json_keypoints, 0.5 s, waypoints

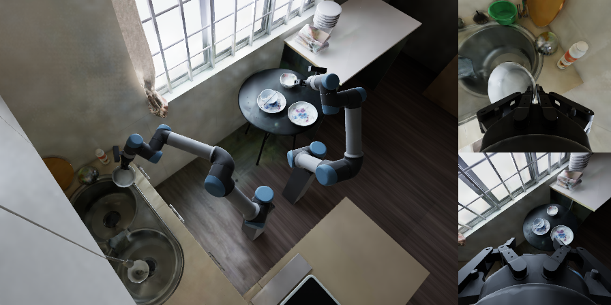R 245 -205 647, 61 -24 -75, -58 -78 -22, 85. L 641 818 331, 25 41 -88, 91 -41 7, 6. Camera -342 863 1886, 36 -33 -87, -65 -76 2
{"right": {"points": [171.4, -175.7, 736.6, 275.7, -164.0, 658.3, 214.6, -246.0, 634.8]}, "left": {"points": [610.4, 768.8, 436.0, 652.6, 812.8, 331.8, 628.7, 823.7, 330.0]}}

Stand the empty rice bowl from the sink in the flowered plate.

{"right": {"points": [171.4, -175.8, 736.6, 275.7, -164.1, 658.3, 214.6, -246.1, 634.9]}, "left": {"points": [621.1, 487.8, 454.3, 667.7, 499.5, 344.0, 662.5, 518.8, 345.6]}}
